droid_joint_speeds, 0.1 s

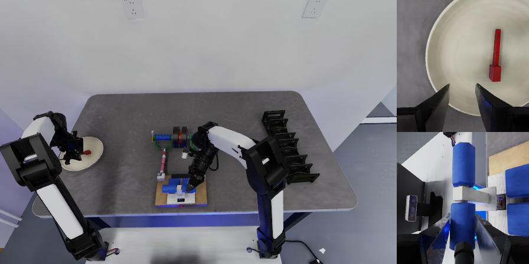R joints 36 112 85 -81 -49 -53, 180 -20 133, -61 50 -61, 71 1 -70, 28. L joints 27 120 97 -65 2 -73, 370 477 66, 3 -1 -100, 99 16 3, 32. Camera -126 -53 815, 64 -1 -76, -1 -100 0

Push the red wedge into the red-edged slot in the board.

[0.00, 0.00, -0.01, 0.01, 0.00, 0.00, 1.00, -0.03, 0.20, 0.30, -0.04, 0.02, -0.03, 0.64]
